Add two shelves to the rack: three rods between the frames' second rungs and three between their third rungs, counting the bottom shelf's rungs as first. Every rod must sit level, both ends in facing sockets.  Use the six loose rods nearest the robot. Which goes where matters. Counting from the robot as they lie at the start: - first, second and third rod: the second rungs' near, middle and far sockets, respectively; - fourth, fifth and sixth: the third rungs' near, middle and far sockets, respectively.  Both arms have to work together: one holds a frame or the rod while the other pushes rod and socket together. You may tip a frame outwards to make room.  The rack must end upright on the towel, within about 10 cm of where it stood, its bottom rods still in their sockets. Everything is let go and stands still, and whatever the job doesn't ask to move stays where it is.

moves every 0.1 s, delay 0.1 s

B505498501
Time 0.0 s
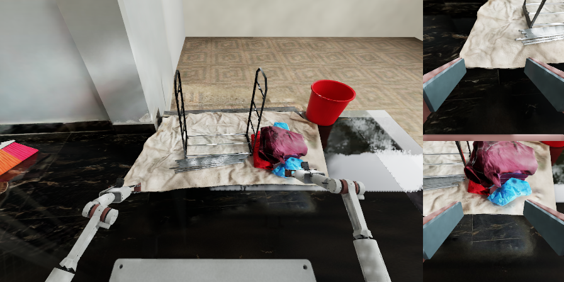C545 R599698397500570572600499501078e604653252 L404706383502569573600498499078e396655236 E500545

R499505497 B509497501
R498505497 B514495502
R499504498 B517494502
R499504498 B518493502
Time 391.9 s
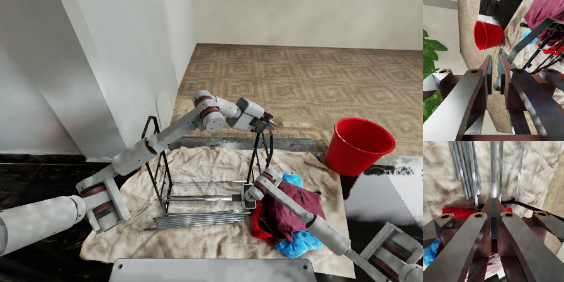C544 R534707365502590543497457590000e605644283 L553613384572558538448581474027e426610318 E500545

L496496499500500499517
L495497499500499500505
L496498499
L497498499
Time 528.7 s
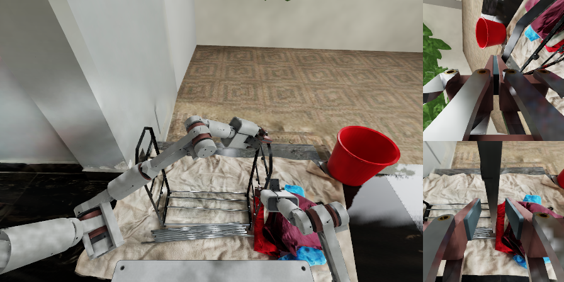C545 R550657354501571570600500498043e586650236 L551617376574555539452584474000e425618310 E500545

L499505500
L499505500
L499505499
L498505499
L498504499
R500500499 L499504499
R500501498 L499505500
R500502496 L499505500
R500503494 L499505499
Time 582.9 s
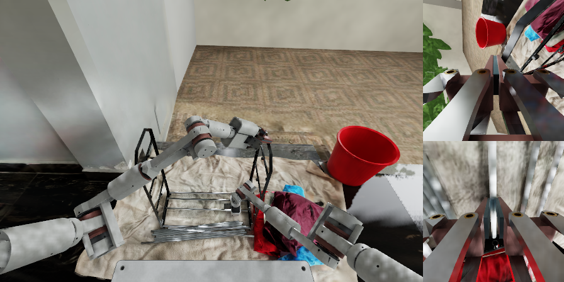C545 R532752377509595530503469595008e573631293 L551617376574555539452584474000e425618310 E500545

R499500497 L499505500
R500500497 L499505499
R500499497500501499500 L498505499
R500500498e497501497 L498504499
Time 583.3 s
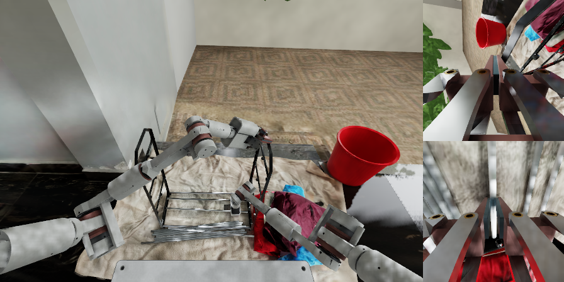C545 R532751376510595530504469595008e574632292 L551617376574555540452584474000e425618310 E500545

R500498499 L499504499
R499496498 L499505500
R499496499500501499500 L499505500
R500496500 L499505499
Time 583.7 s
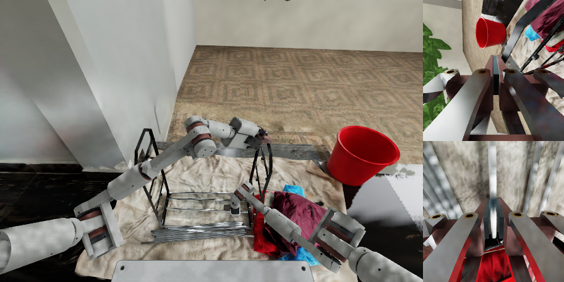C545 R532750375511595530504469595008e574632292 L551617376574555539452584474000e425618310 E500545

R499495500500500498500 L499504499
R500495500 L499505499
R500497500 L499505500
L499504500
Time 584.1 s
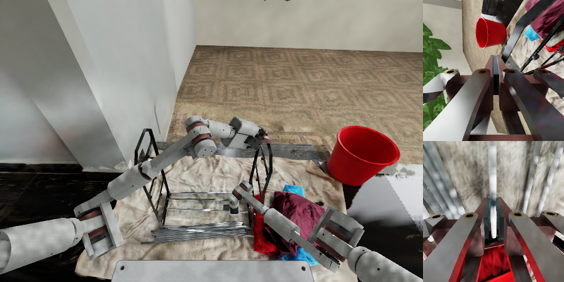C545 R532748375513595530504470595008e573632292 L551617376574555539452584474000e425618310 E500545

L499504499
L499505499
L498505500
L499505499
L499505499
L499505499
L499505499
L499504499
L499505500
L499505499
L498505499
R500500501 L498504500
R500500502 L499504500
R500500502 L499505499
R500500502 L499505499
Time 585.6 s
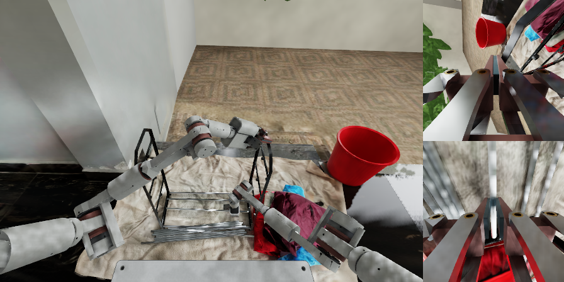C545 R532749375513595530503470595008e573632292 L551617376574555539452584474000e425618310 E500545

R500500502500499500500 L499505500
R500500502 L499505499
R500500502 L499504499
R500500503 L499505499
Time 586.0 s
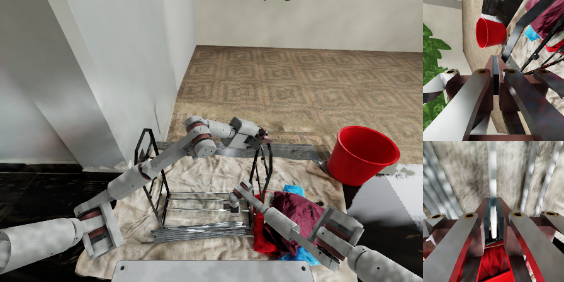C545 R532749376513595530503470595008e573631293 L551617376574555539452584474000e425618310 E500545

L499505499
L498504500
L499505500
L499505499
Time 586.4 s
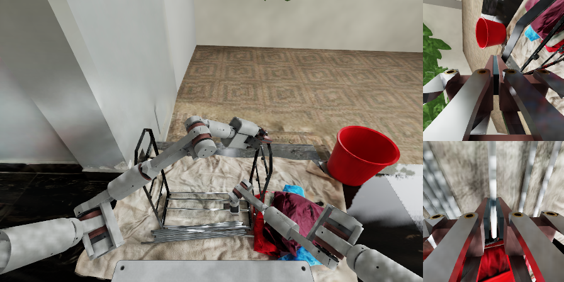C545 R532749376513595530502470595008e572631293 L551617376574555539452584474000e425618310 E500545

L499505499
L499505500
L499504499
L499504499
L498505500
L498505499
L499505499
L499505499
L499505500
L499505499
R500501500 L499504499
R500501501500499500500 L499504500
L499505499
L499505499
R500501501 L499505500
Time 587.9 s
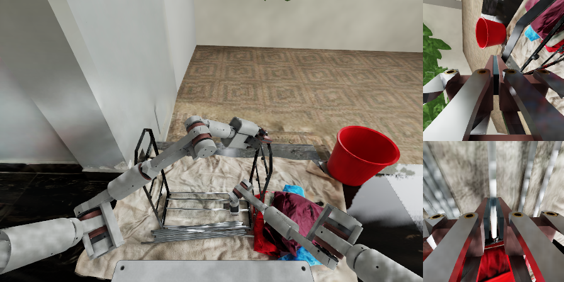C545 R532749377512595530502470595008e572631293 L551617376574555539452584474000e425618310 E500545

L499504499
L498505499
L499505499
L499505500
L499505500
L499505499
L499504499
L498504500
L499505499
L499505499
L499505499
L499505499
L499504500
L499504499
L498505499
L499505499
R500500500 L499505499
R500500501 L499505500
L499504500
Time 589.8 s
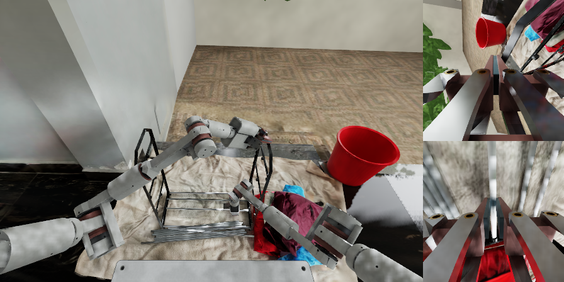C545 R532749377512595530502470595008e572631293 L551617376574555539452584474000e425618310 E500545

L499504499
L499505499
R501500500 L499505500
R502500500 L498505499
L498505499
R502501501 L499504499
R502501501 L499504499
R502500500 L499505500
L499505500
L499505499
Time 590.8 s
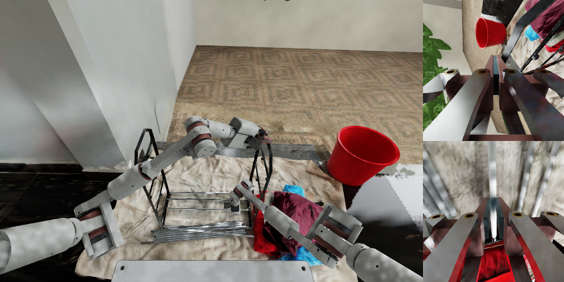C545 R533749378512595530502469595008e572631294 L551617376574555539452584474000e425618310 E500545

L499505499
L499504499
L498505500
L499505500
L499505499
L499505499
L499504499
L499504499
L499505499
L499505500
L498505500
L499505499
L499505499
R501500500 L499504500
L499504499
L499505499
R501500500 L498505500
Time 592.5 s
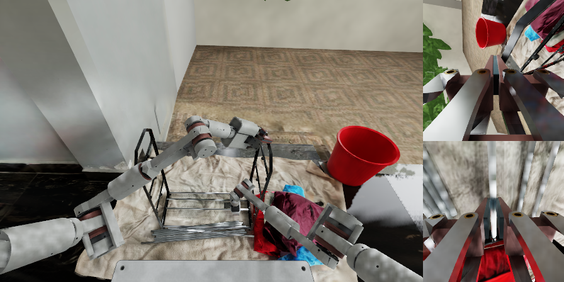C545 R533749378512595530502469595008e573631293 L551617376574555539452584474000e425618310 E500545

R501500499 L498505499
L499505499
L499504499
L499504499
L499505500
L499505500
L499505499
L499505499
L499505499
L499504499
L499505500
L499505500
L499504499
L498504499
L498505499
L499505500
L499504500
L499505499
R501500500 L499505499
L499505499
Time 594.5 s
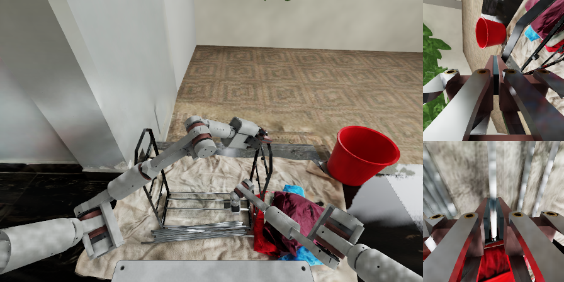C545 R533749377512595530502469595008e573631293 L551617376574555539452584474000e425618310 E500545

L499504499
R501500500 L499504500
L499505500
L499505499
R501500499 L499505499
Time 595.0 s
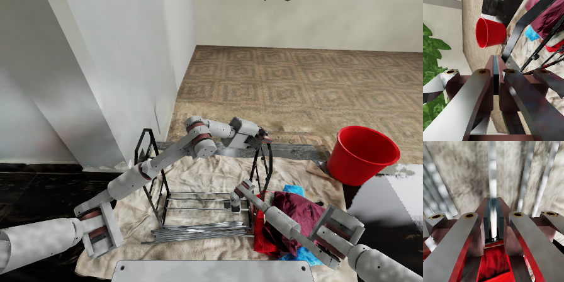C545 R533749377512595530502469595008e574631293 L551617376574555539452584474000e425618310 E500545

L498505499
L498505499
L499505500
L499505500
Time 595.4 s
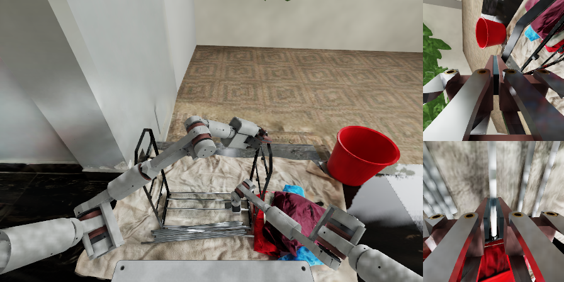C545 R534749377512595530502469595008e574631293 L551617376574555539452584474000e425618310 E500545

L499504499
L499504499
L499505500
L499505499
L499505499
L499505500
L499504499
L498505499
L499505499
L499504499
L499504500
R500500500500499500514 L499505500
R500500500500499500510 L499505499
R500500500500500500507 L499505499
L499505499
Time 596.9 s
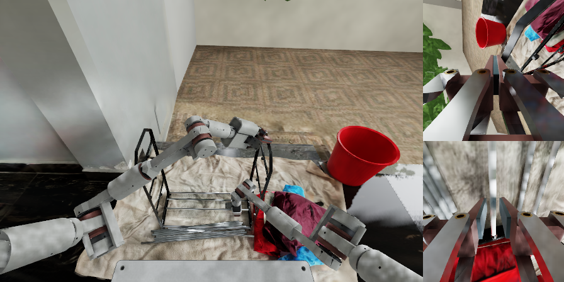C545 R534749377512595530501469595018e575632293 L551617376574555539452584474000e425618310 E500545

L499505499
L498504500
L499504499
L499505499
R500499500 L499505500
R499497499 L499504500
R499492498500500500506 L499504499
R499488497500500501506 L499505499
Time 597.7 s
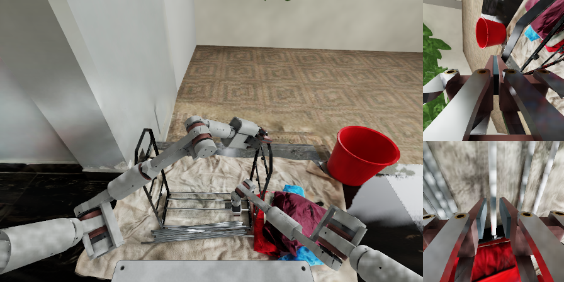C545 R534747377512595530501470595020e576632293 L551617376574555539452584474000e425618310 E500545

R499492498 L499505499
R500492497 L499504499
R499488496 L499505499
R499487496 L498505500
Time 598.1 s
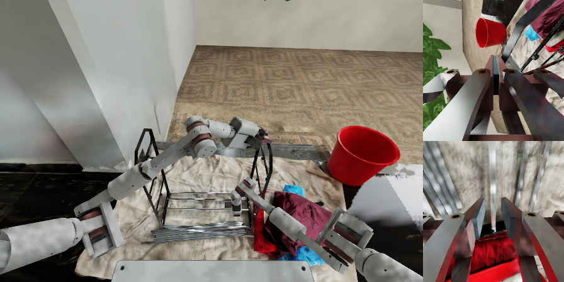C545 R533743375511595530501470595023e580634291 L551617376574555539452584474000e425618310 E500545

R499493498 L499504499
L499505499
L499505499
L499504499
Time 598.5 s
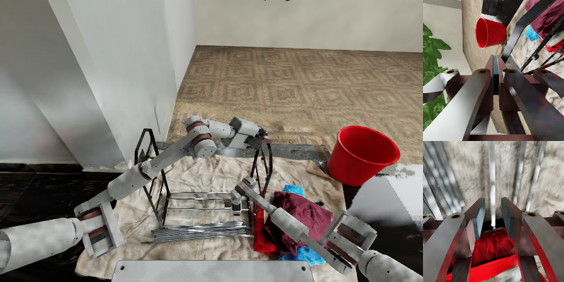C545 R533741375511595530501469595023e581634291 L551617376574555539452584474000e425618310 E500545

L498505500
L499505499
L499505499
L499505500
L499504500
L499504499
L498505499
L499505499
L499505499
L500502500
L501499501
L502497502
L502496501
L502493501
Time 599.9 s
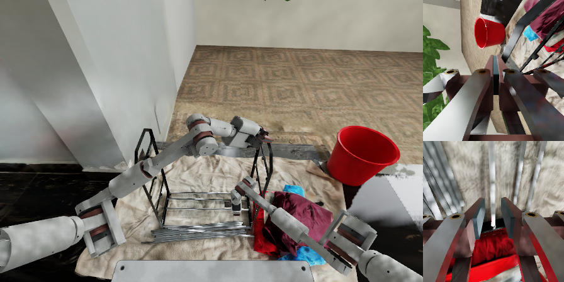C545 R533741375511595530501469595023e581634291 L552617377573557539450582473000e426616311 E500545

L502490501
L500487500
L499485500
L499488501
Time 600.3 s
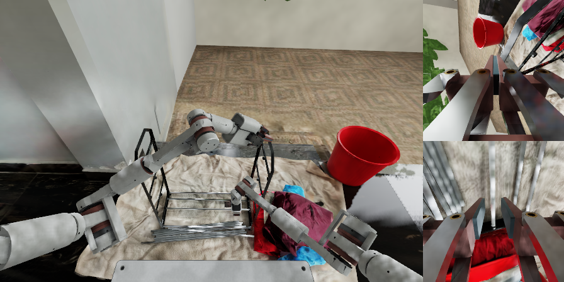C545 R533741375511595530501469595023e581634291 L551614377572558539449581473000e426615312 E500545

L495491499
L491492497
L489493497
L488493497
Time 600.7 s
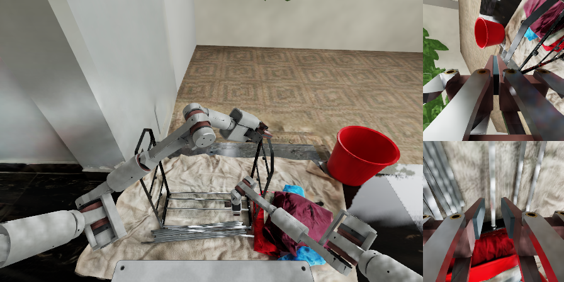C545 R533741375511595530501469595023e581634291 L549610375572558538449582473000e425614313 E500545

L489493497
L495496499
hold
hold
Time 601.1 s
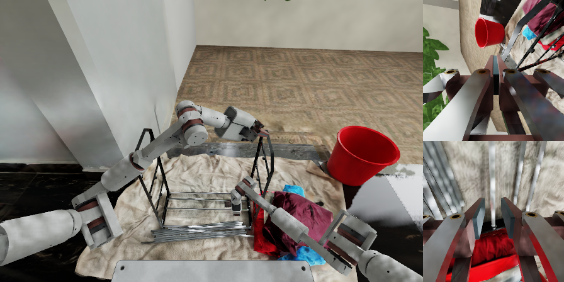C545 R533741375511595530501469595023e581634291 L546608375572558538449582473000e423614314 E500545

hold
B504505500
B507508500
B510511500
B512513500
B513514500
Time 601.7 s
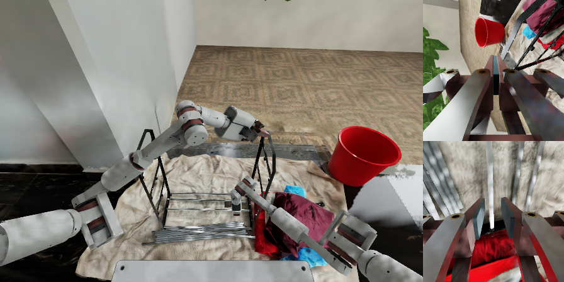C545 R529749372511595530502469595023e577643287 L543617371573558538449582474000e419622312 E500545

B513514500
B513514500
B513514500
B513514500
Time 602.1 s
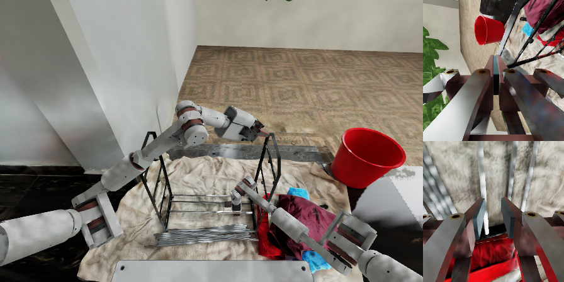C545 R530746374511595530502469595023e578640290 L543614374572558538449582474000e421619314 E500545

B513514500
B513514500
B513514500
B513514500
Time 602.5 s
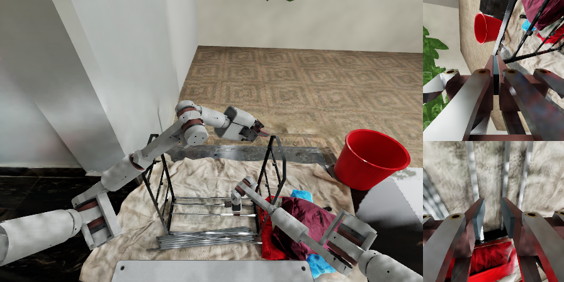C545 R529746374511595530502469595023e577640290 L542614374572558538449582474000e419619314 E500545

B513514500
B513514500
B513514500
B513514500
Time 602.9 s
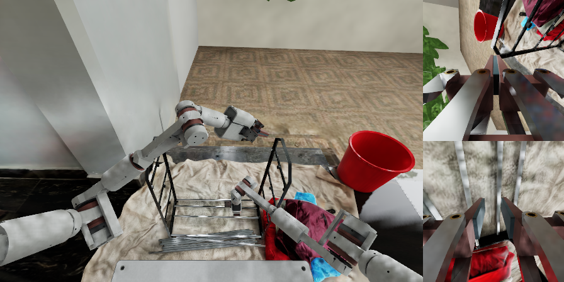C545 R532748373511595530501469595023e581642289 L545616373572558539449582473000e423621312 E500545

B513514500
B513514500
B514514500
B514514500
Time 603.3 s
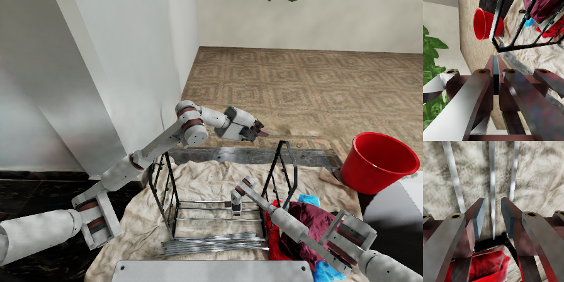C545 R532742370511595530501469595023e581635286 L546609370572558539449582473000e423615309 E500545

B514514500
B513514500
B513514500
B509511500
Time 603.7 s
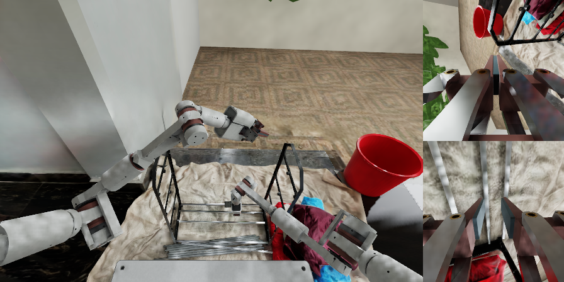C545 R531746374511595530502469595023e579640289 L544614374572558538449582474000e421619314 E500545

B506507500
B503504500
hold
hold
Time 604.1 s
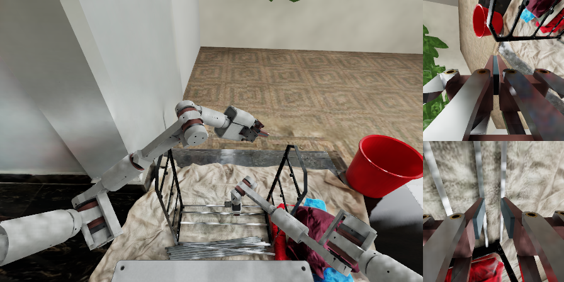C545 R531748371511595530502469595023e580641287 L545615371572558538449582474000e422621311 E500545

hold
R504501501 L504501495
R508501503500500499500 L508501491
R511501504 L510501489501501500500
R508501504 L508500491
R508502503 L507501491
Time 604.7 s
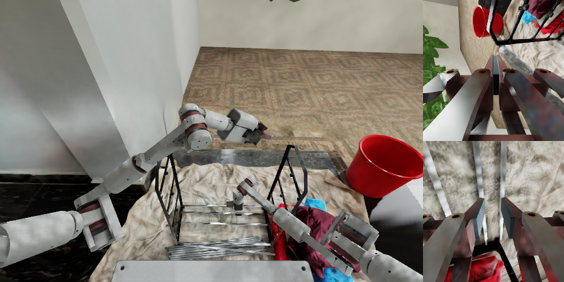C545 R535748372512595530502470595023e581641287 L547616368572557538449582474000e424621310 E500545

R509501504500500499500 L509501490500501499500
R511501504 L510501488
R508501504 L507501491
R508501504500500499500 L508500491500501500500
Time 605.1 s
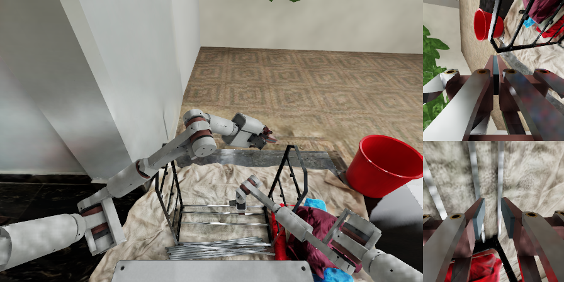C545 R539749373513595530501470595023e582641288 L551616364573557538449582475000e426623308 E500545

R509501504 L509501490501502499500
R510501504500499499500 L510501489
R508501503 L507501491
R507502503 L508501491
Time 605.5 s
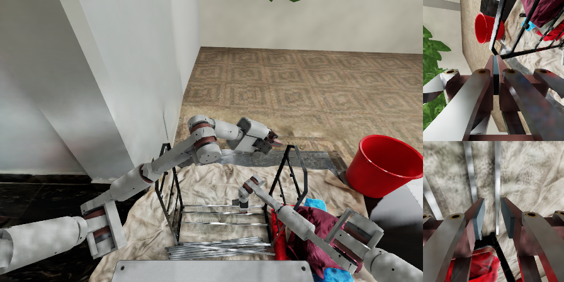C545 R542749375514594530500470595023e584641288 L554616360574556537449583477000e428623307 E500545

R507503504 L509501490500501500500
R508503504 L510501488
R506501503501500499500 L507501491500501499500
R505502502 L508501491
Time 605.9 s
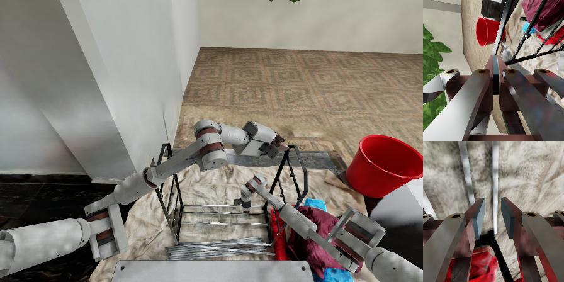C545 R545750376515594530500469595023e584641289 L558616356575555536450583477000e430624306 E500545

R504504502 L509501490
R503504502 L509500489500501500500
R503504502 L508501491
R502504502 L507501492501501499500e507505492
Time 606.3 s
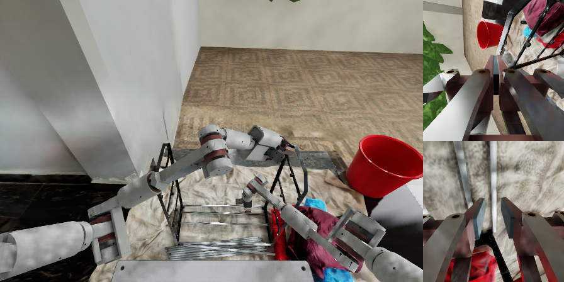C545 R547752377515594531500469595023e584641289 L561616352576555536450584478000e432625304 E500545

R501504502 L506501493e507506492
R500503501 L506501493
R500503501 L506500494
R500503501 L505500494500501500500
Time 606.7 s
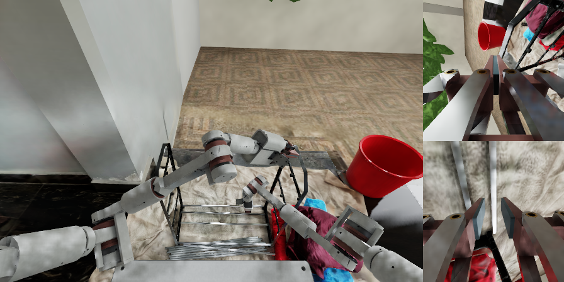C545 R547753378515594531500469595023e583640289 L564616349576554536450584479000e435626302 E500545

R501502501 L504500494
R500501501 L503501496
R500502501 L503501497
R500502501 L503500497
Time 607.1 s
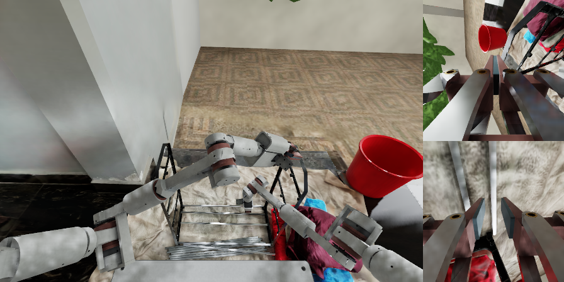C545 R547754378515594531500469595023e582640290 L565616347577554535450584479000e436626301 E500545

R500502500 L503500496500501499500
L503501496
R500501501 L503501497
R500502501 L503500497
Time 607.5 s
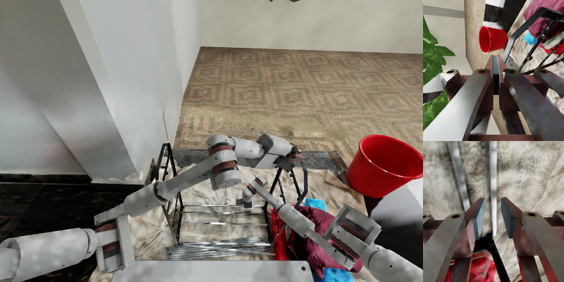C545 R547755378515594531500469595023e582640290 L566617346577553534451585479000e436627301 E500545

L502501497
R500501500 L503500497
R500501501 L503500497
R501502501 L503500497
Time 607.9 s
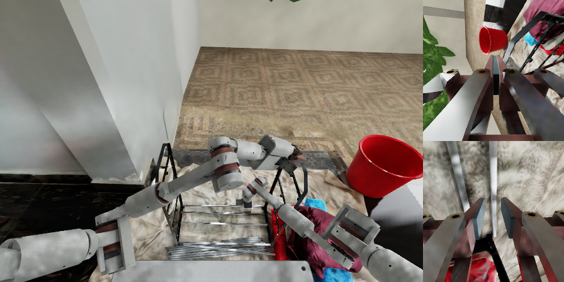C545 R547756379515594531500469595023e581639290 L567616345577553534451585480000e437627300 E500545

L502501497
R500501501 L502501497e504503495
R500501501 L502501497500501500500e504503495
L502500498
